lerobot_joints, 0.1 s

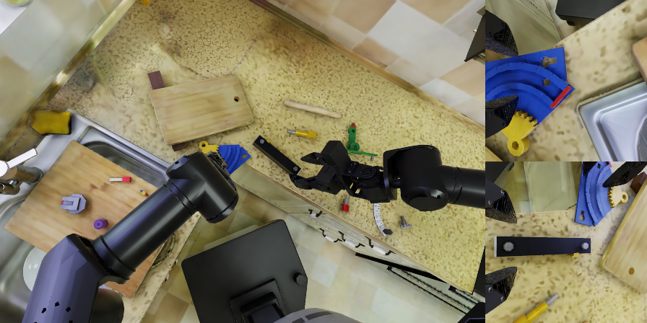R joints 74 -104 -47 -129 -95 27 -24, 387 -229 64, 44 26 -86, 51 -86 0, 61. L joints -78 20 -91 -84 -122 -65 16, 465 -7 19, 7 -25 -96, 96 26 0, 54. Camera 363 79 799, 13 -20 -97, -36 -92 14
{"right_j1.pos": 73.6, "right_j2.pos": -104.2, "right_j3.pos": -47.1, "right_j4.pos": -128.6, "right_j5.pos": -95.4, "right_j6.pos": 27.2, "right_j7.pos": -24.4, "right_grip.pos": 66, "left_j1.pos": -77.8, "left_j2.pos": 19.8, "left_j3.pos": -91.4, "left_j4.pos": -84.3, "left_j5.pos": -121.7, "left_j6.pos": -65.1, "left_j7.pos": 16.3, "left_grip.pos": 58}

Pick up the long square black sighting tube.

{"right_j1.pos": 73.6, "right_j2.pos": -104.2, "right_j3.pos": -47.1, "right_j4.pos": -128.6, "right_j5.pos": -95.4, "right_j6.pos": 27.2, "right_j7.pos": -24.4, "right_grip.pos": 67, "left_j1.pos": -78.7, "left_j2.pos": 20.7, "left_j3.pos": -90.6, "left_j4.pos": -86.2, "left_j5.pos": -120.6, "left_j6.pos": -66.5, "left_j7.pos": 16.0, "left_grip.pos": 60}
